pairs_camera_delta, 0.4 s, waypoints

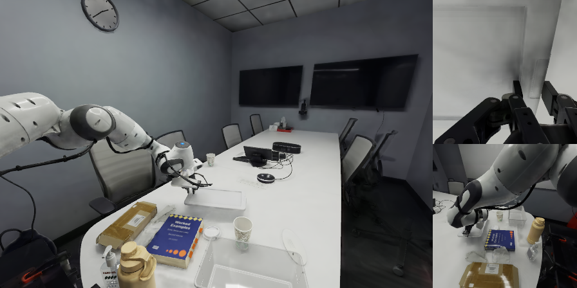R -150 282 1034, 4 82 57, -99 -5 14, 29. Camera 649, -1 -96 -26

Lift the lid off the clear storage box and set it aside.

position x=+6 y=+44 z=+20 rotation rx=-0.1 ry=+2.2 rz=-0.6 grip=-29
